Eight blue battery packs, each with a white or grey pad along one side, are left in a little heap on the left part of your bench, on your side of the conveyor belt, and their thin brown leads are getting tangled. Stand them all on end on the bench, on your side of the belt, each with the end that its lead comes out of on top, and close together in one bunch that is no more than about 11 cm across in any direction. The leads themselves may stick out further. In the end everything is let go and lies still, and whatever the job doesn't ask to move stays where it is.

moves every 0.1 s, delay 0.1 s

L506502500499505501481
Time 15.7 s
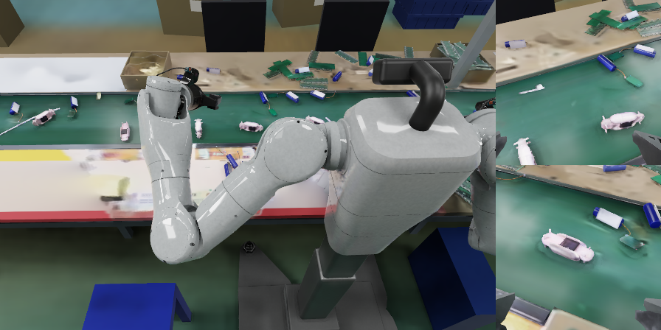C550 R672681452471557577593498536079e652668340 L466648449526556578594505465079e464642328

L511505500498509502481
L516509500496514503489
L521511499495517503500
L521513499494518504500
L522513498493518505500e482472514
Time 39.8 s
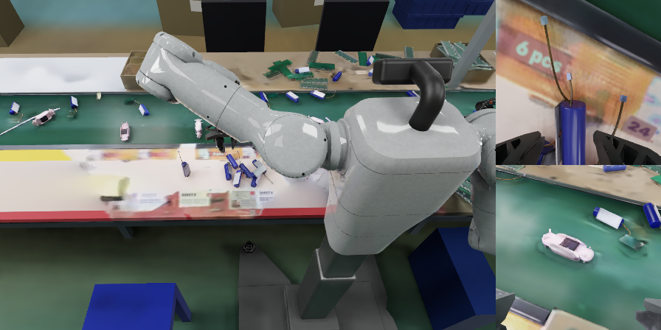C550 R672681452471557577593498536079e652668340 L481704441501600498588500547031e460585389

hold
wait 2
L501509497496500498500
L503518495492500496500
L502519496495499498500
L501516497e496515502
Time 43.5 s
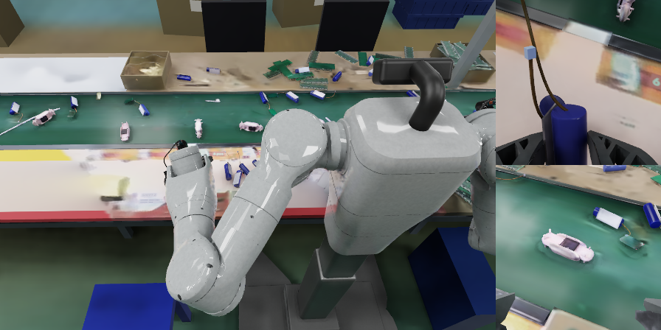C550 R672681452471557577593498536079e652668340 L449696418481572567594492534023e482630301

L494503491516502506490e531509487
L496503493516502505490e531516491
L494501496518501505490
L494502496517502506490
L494504495517502506490
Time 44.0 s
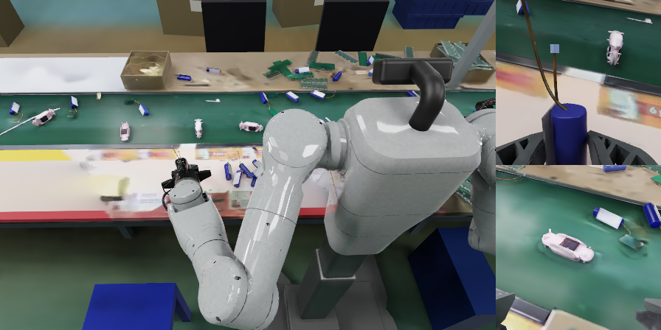C550 R672681452471557577593498536079e652668340 L447695416479544588596494526023e494634295

L494504497517502506490
L494506497517502506490
L494506499514502505490
L494507499511501504490
L496505501506500502490e505516509
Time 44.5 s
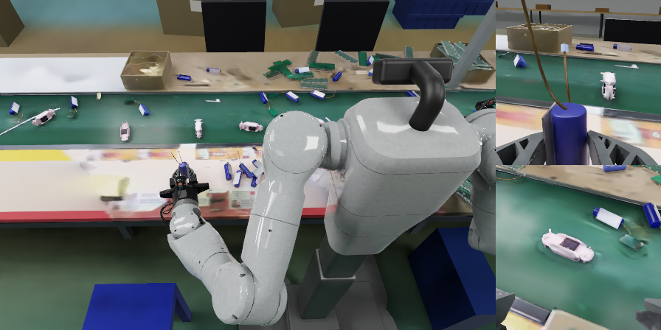C550 R672681452471557577593498536079e652668340 L445696415481513597598497519023e499643299

L497507501
L497504501
L497504501
L498504502
L499504502
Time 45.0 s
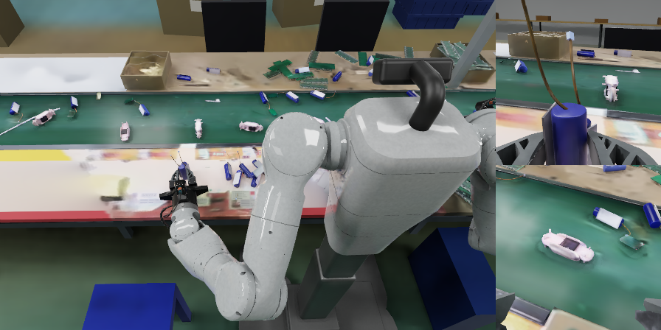C550 R672681452471557577593498536079e652668340 L444699415481510598598498519023e499648301

L499504502
L499504502
L498504502
L498504502
L499503501
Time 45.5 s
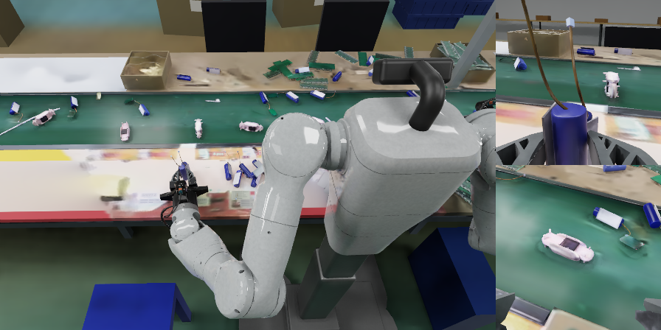C550 R672681452471557577593498536079e652668340 L444701416481510598598498519023e499649303

hold
hold
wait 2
L498504503
L497508506
L498508506
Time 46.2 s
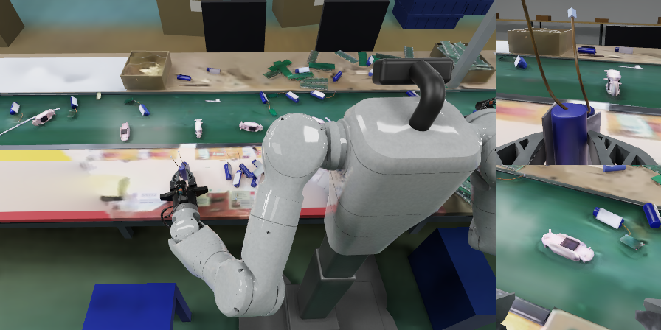C550 R672681452471557577593498536079e652668340 L443703417481510598598498519023e498650304

L499507503
L499505501
L500503500
L500501500500500501514
L500500500500500501507
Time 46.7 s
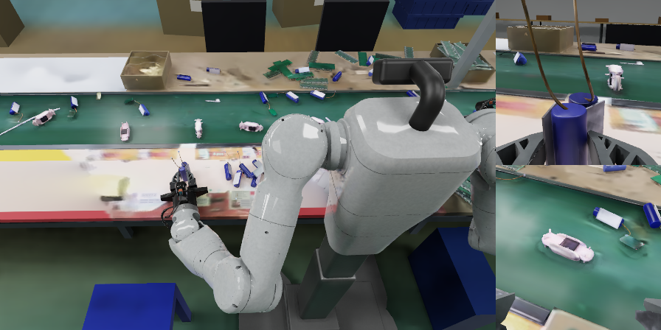C550 R672681452471557577593498536079e652668340 L443705418481510598598498519023e498652306

L500500500500500500505
hold
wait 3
L500497499
L500495497
L500490495
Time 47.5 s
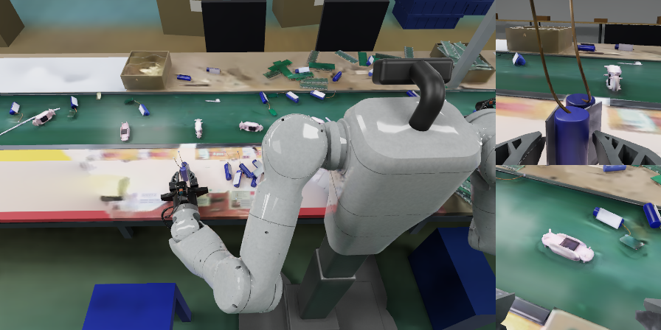C550 R672681452471557577593498536079e652668340 L443704418481510598598498519030e498651305

L501487493498500500500
L501483492491500499500
L502481491485500498500
L508475495483501498505
L513473499482502497505
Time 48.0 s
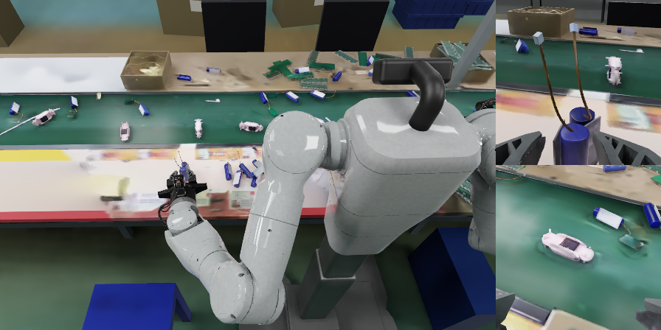C550 R672681452471557577593498536079e652668340 L444698415481526595598498520031e497642298

L519474507482502498500
L523477513482502498500e495485496
L527480516482502497500e492498502
L524480517483501498500
L525489519483502498500
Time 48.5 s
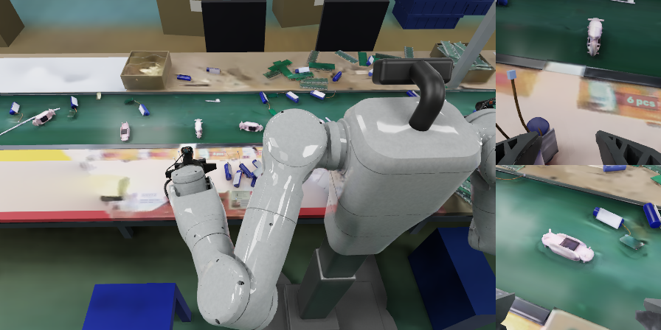C550 R672681452471557577593498536079e652668340 L454690418485560579598498520034e492632296

L525497519483502498500
L525503519483502498500
L526505519483502497500
L525506519483502497500e446496548
L522507518483502498500e441480555
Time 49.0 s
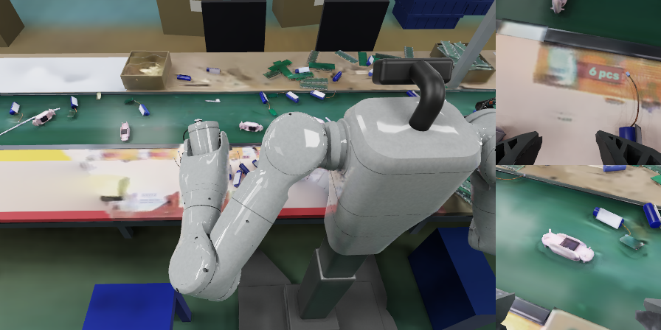C550 R672681452471557577593498536079e652668340 L466691425490584554598499520034e475639312

L518510513480502498500e445471561
L516508512479502498500e449459569
L510506510480501499500
L507506507481501499500
L504505505481501498500
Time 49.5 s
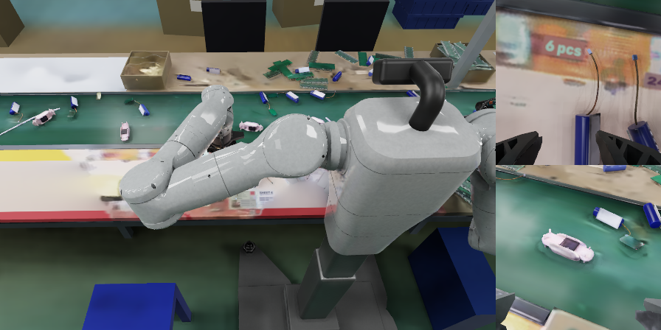C550 R672681452471557577593498536079e652668340 L477696431497598521598499518034e452621344

L501504504481501498500
L499503504482500498500
L498503501481500499500
L498504500480501499500
L499505501481501498500
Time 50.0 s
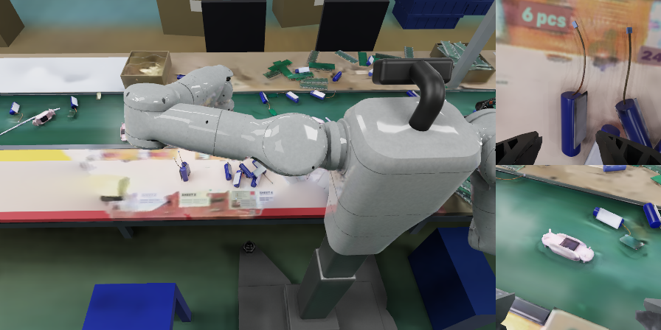C550 R672681452471557577593498536079e652668340 L479697432503599486599499517034e451599375

L498506500483500498500
L498506500484500498500
L498506500491500500500
L489501498494500503500e555459546
L486500499497500504500e534479526
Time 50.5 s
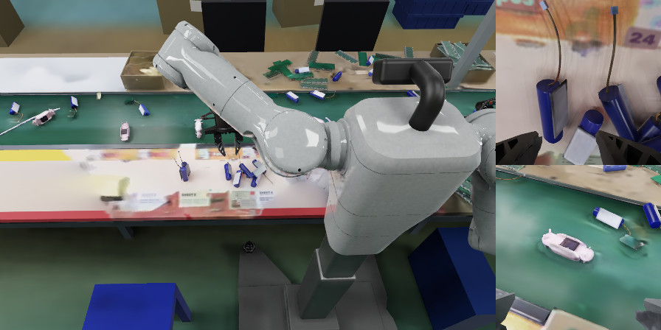C550 R672681452471557577593498536079e652668340 L483700432509593463599497516034e467584400

L490503498499500503500
L498505499
L500506499
L501505499e511498509
L502505500e514497510
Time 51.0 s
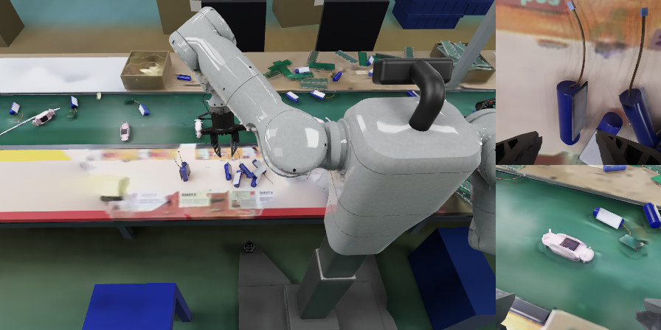C550 R672681452471557577593498536079e652668340 L480701432507592462599500517034e475580407

L498505498
L498506497
L499505498
L500505499e510500507
L501505499e513499509
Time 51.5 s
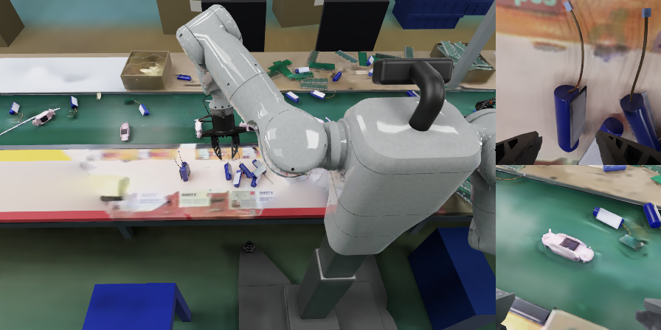C550 R672681452471557577593498536079e652668340 L481704431507592462599500517034e478580409

L498505498
L498504498
L500502499
hold
hold
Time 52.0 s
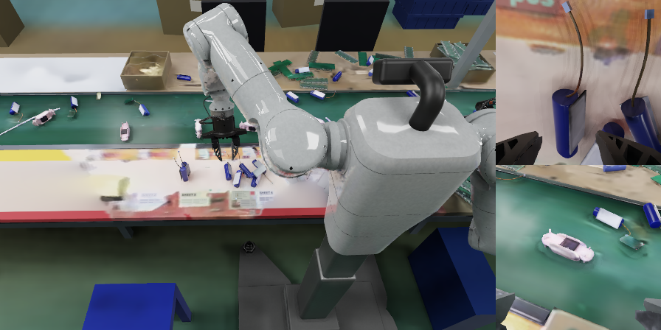C550 R672681452471557577593498536079e652668340 L480705431506592462599500517034e481580412

hold
L501509497
L501517493
L502517492
L502514493e506507507
L502512494e508506508
L499511493
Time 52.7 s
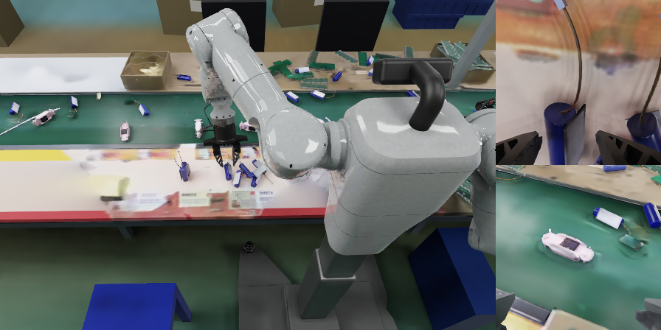C550 R672681452471557577593498536079e652668340 L481712428507592462599500517034e482583413

L500508495
L501504497
L501502500500500500467
L501501500500500500467e504500503
L501500500500500500479
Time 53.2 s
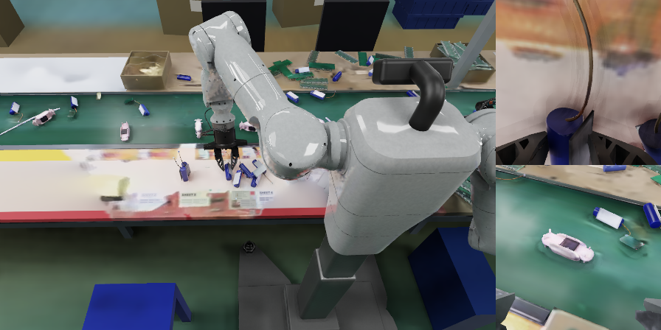C550 R672681452471557577593498536079e652668340 L481715427506592462599500517023e483585415

L500500500500500500479
L500500500500500500479
L500496500
L501491500
L500485500502499500490
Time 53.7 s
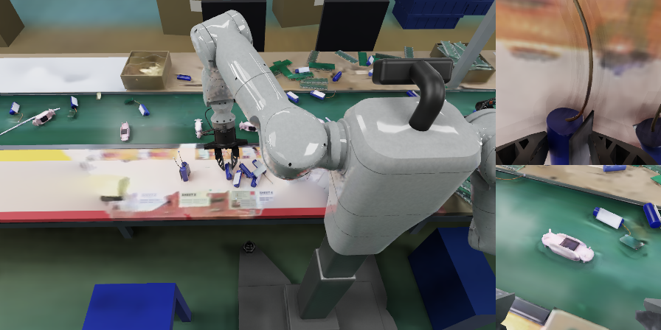C550 R672681452471557577593498536079e652668340 L481714427506592462599500517023e484583414

L499481500504498500490
L492478500511495502490e497468481
L486477500516493503490e492462471
L478480495516493504490
L472484495517493504490
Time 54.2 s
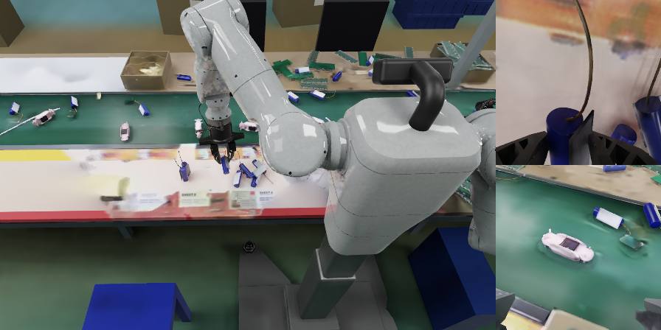C550 R672681452471557577593498536079e652668340 L477705427505598480597499524023e481571405

L473487495517493504490
L475488496517492504490
L480491496517492505490e486487465
L484493496517492506490e488490468
L491494496517493506490
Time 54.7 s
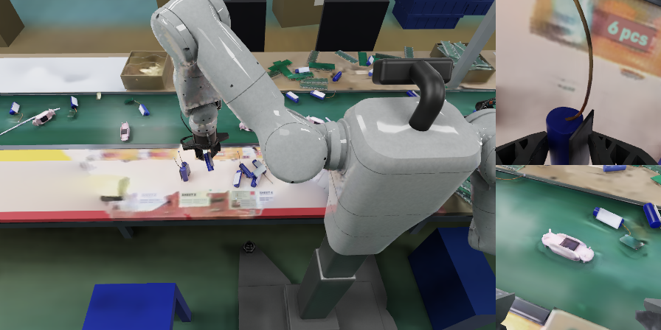C550 R672681452471557577593498536079e652668340 L464699427496599513593499536023e473562388

L493496497516493506490
L495498496516493506490
L496498497516493507490
L497499496515493507490
L497500496515494508490
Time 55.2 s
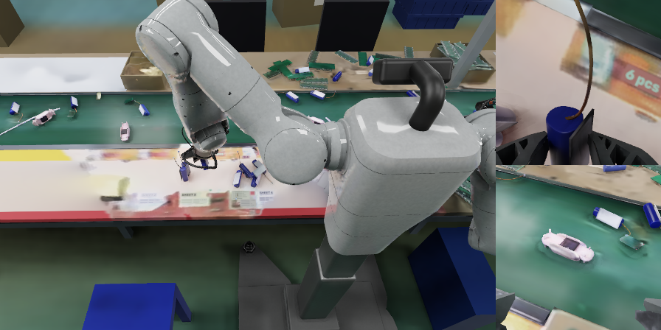C550 R672681452471557577593498536079e652668340 L460697427480589542588497547023e468563380

L497501495514493508490
L498503495513493508490
L498503498514494509490
L499504498514494509490e477543501
L500506497513494509490e467555474
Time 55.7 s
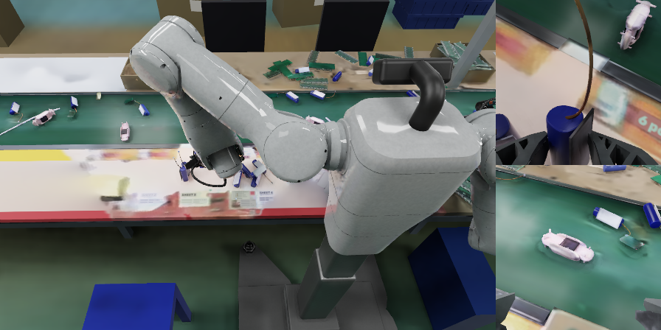C550 R672681452471557577593498536079e652668340 L457696428460568562582498557023e460577382

L498506498514493509490
L495504501515492511490e473573448
L494504500515491512490e482586428
L493504499512492510490e492571433
L495505500508494506490e502551452
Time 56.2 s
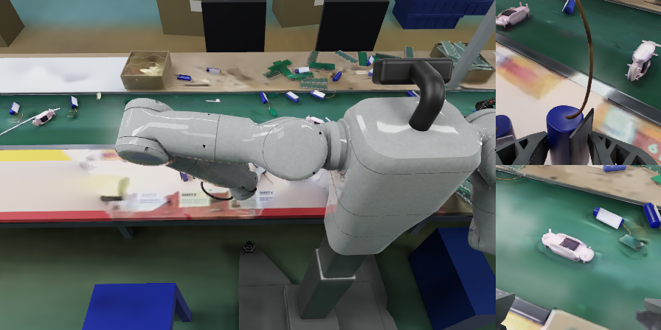C550 R672681452471557577593498536079e652668340 L456698428444544570577498563023e448606362

L496505501503497502490
L495504501
L498503502
L498503503
L498504503e503509486
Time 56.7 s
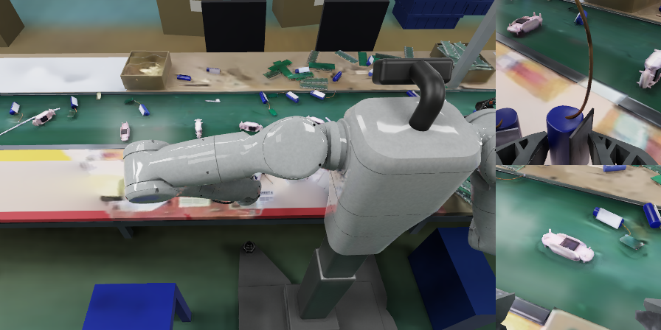C550 R672681452471557577593498536079e652668340 L455701428439539569575498567023e449619350

L498504503e504510484
L498502501
hold
hold
hold
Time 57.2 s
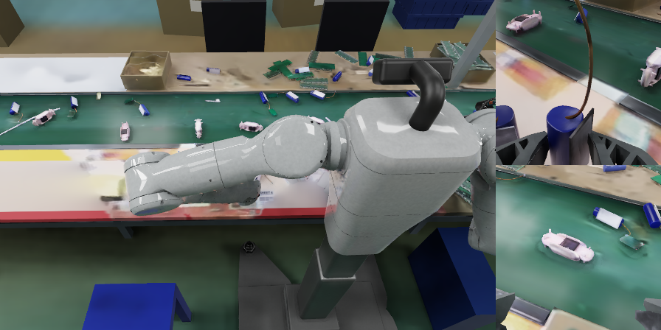C550 R672681452471557577593498536079e652668340 L454702429439539569574498567023e450622346

L498504504
L497508506
L497508503
L498507502
L499504501
L500502501e503505492
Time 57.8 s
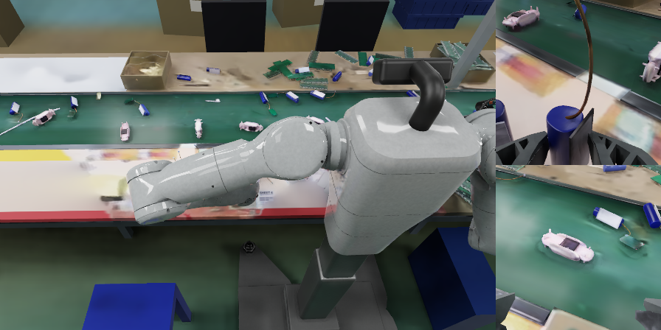C550 R672681452471557577593498536079e652668340 L453705430439539569575498566023e452626343

L500501501500501500514e503504493
L499501500500500500507
L499500500500500500505
hold
hold
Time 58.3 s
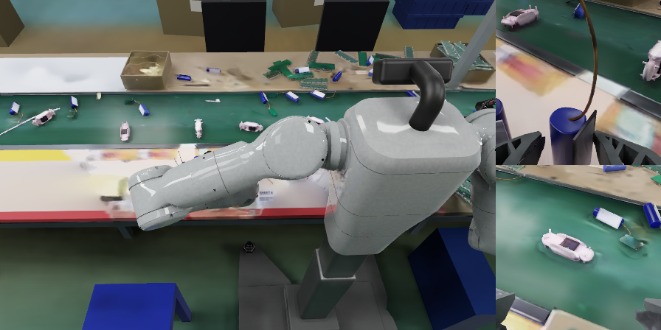C550 R672681452471557577593498536079e652668340 L453705430440539570575498566030e452627341

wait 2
L502497498
L503495497
L505491496
L506488495499501499500
L512488496495506496500
L517489496491511493500e500469477
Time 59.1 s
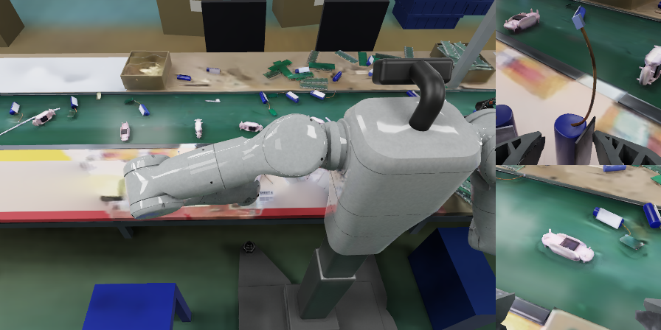C550 R672681452471557577593498536079e652668340 L454701428441541569575497566030e450620346

L531494500487516492505e516498423
L528494494485515490505e524513381
L529491495484517490500e529522365
L533492494482517489500e532534355
L538494493481517488500e534548355
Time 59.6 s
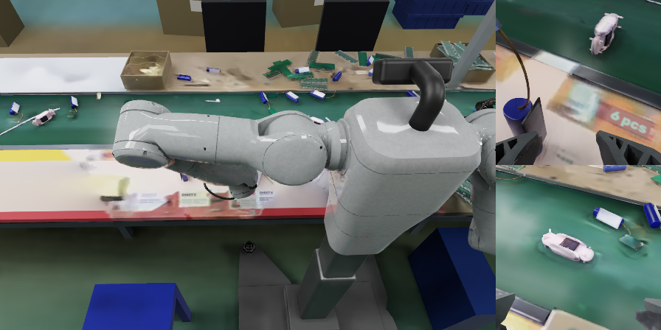C550 R672681452471557577593498536079e652668340 L465700429460556572587500549034e448602359

L544496494480517487500e534561361
L550498495479517486500e532573375
L556498497478518486500e529582394
L562498499478520486500e523586419
L567497502478521486500e517584448
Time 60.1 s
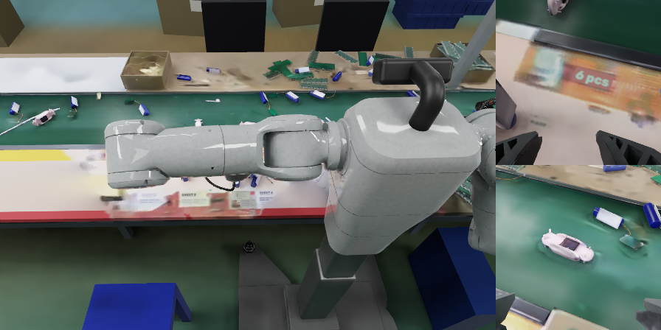C550 R672681452471557577593498536079e652668340 L474700427476576561595504532034e450599343

L570496505478523487500e508575481
L572494508478525489500e499557515
L565491510480525492500e491531544
L546489511483523497500e487501561
L521493510487516502500
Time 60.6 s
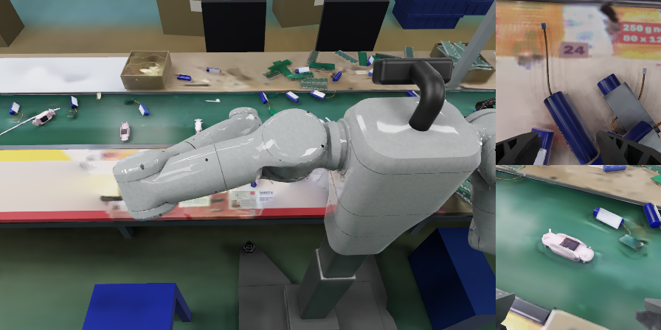C550 R672681452471557577593498536079e652668340 L498700425503594533600497501034e450615344

L512498504487513503500
L509498503487514503500
L506498504488514504500
L504499504488513505500
L504499503487513505500
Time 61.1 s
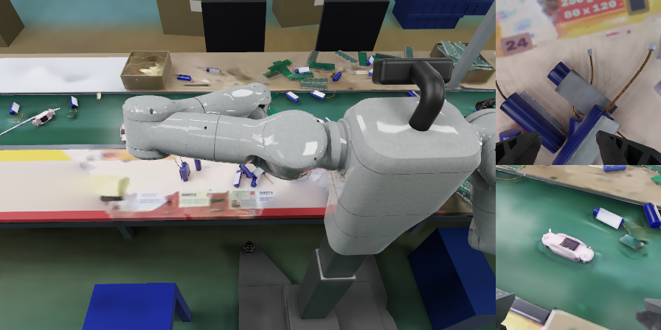C550 R672681452471557577593498536079e652668340 L506699426504600507597498476034e450604372

L503499503487513505500
L502499502488513506500e523473546
L502500502488514507500e529472546
L500499501488514508500
L501500502488513508500
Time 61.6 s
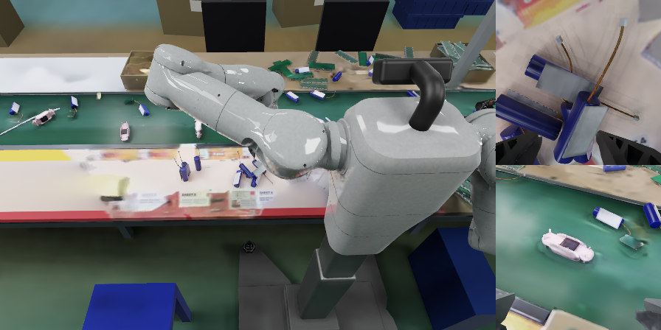C550 R672681452471557577593498536079e652668340 L508698426493598484588499453034e462591395

L503500501488513509500
L498499502490514511500
L496499503490514511500
L497499502491512511500e578477527
L497498503492512511500e574486519
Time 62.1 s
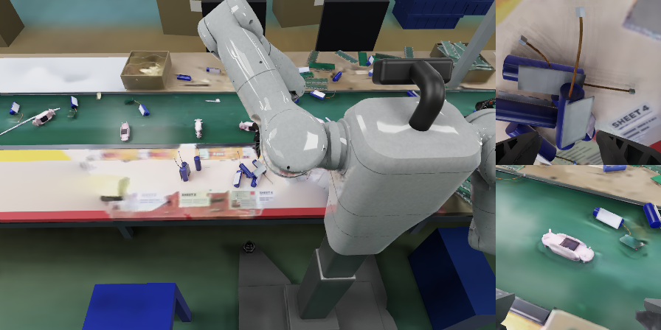C550 R672681452471557577593498536079e652668340 L511699425473590467574498433034e491577415

L498499503496508507500
L500500503499503504500
L502502501e522498501
L503503500e526496500
L499502502
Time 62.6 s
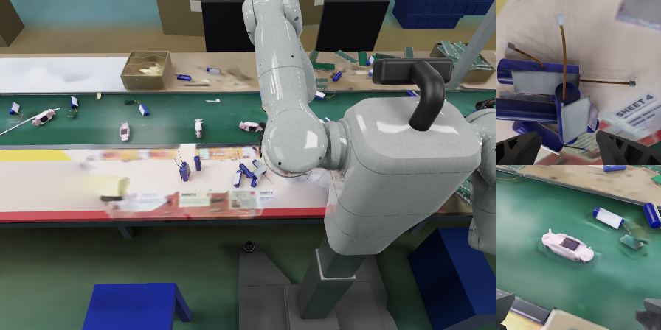C550 R672681452471557577593498536079e652668340 L512699425463586464568499427034e513573420

L500502501
L501504500e521498499
L500505500e526498499
L496501502
L497499502
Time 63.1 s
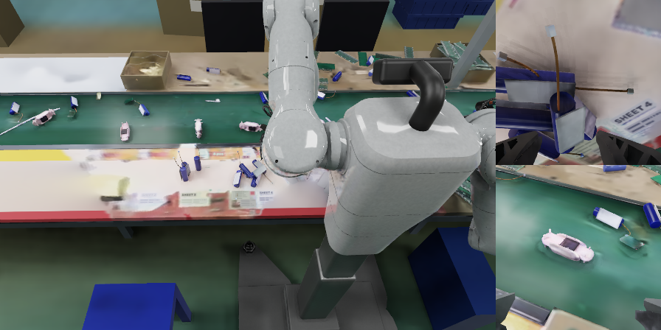C550 R672681452471557577593498536079e652668340 L513701425462586465568499427034e521573420

hold
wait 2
L497507497
L493515494
L492516491
L493513491e515506502
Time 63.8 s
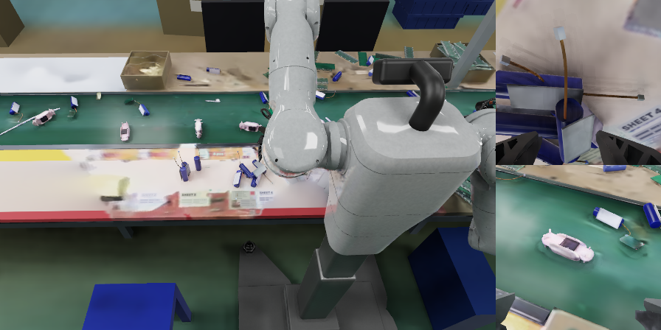C550 R672681452471557577593498536079e652668340 L511704425462586466568500427034e522574421

L494511493e518505501
L492509494
L495507495
L497505496
L499502498500500500466e507500499
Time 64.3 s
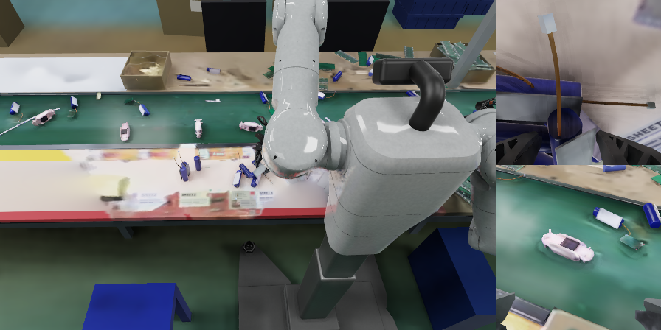C550 R672681452471557577593498536079e652668340 L509709422462586465568500427034e526577422

L499501499500500500466e507499499
L499500499500501500480
L499500499500500500480
L499500499500500500480
L500495500
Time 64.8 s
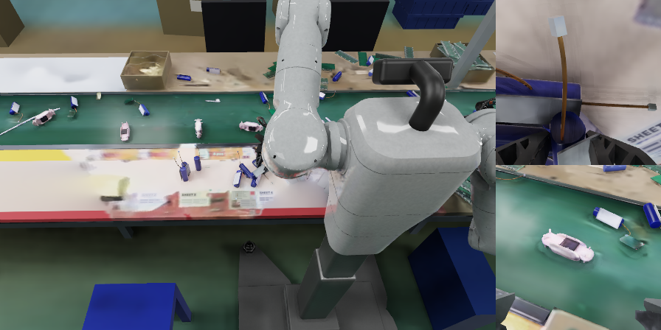C550 R672681452471557577593498536079e652668340 L509709422463586465568500427022e528577422

L500491500
L500485500501499499490
L500482499503497497490
L493481500507492493490
L485482499509488491490
